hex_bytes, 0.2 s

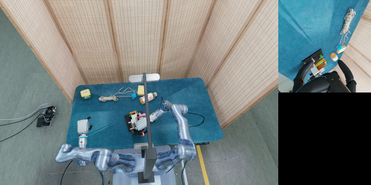R 18 1268 417, 21 65 -73, -96 -3 -29, 9, tips -27 101 104, -49 109 129, -52 87 95, -55 85 65, -70 83 53. L -403 1200 491, 46 69 56, -12 -57 81, 51, tips 25 94 124, 45 132 141, 38 76 82, 48 74 63, 62 70 51. Camera 1406, -1 84 54, 100 1 0

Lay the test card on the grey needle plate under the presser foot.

7EF7FF7E880580A801FFF80080080080080080080080080080080080080080080080080080080080080073C800800800800800800800800800800800800800800800
